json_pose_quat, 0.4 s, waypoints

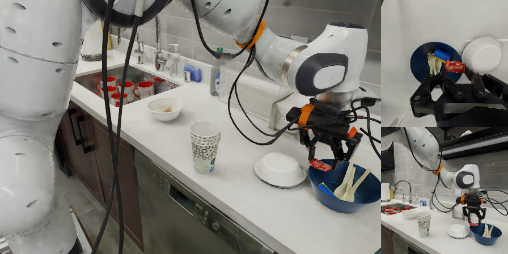R 640 -198 99, 10 -6 -99, -9 99 -6, 60. Camera 13 -455 539, 52 69 -50, 80 -60 0
{"arm": {"position": [0.640, -0.198, 0.099], "rotation": [0.049, -0.044, 0.997, -0.030], "gripper": 0.060}}

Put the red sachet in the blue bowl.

{"arm": {"position": [0.661, -0.234, 0.092], "rotation": [0.045, -0.053, 0.997, -0.021], "gripper": 0.019}}
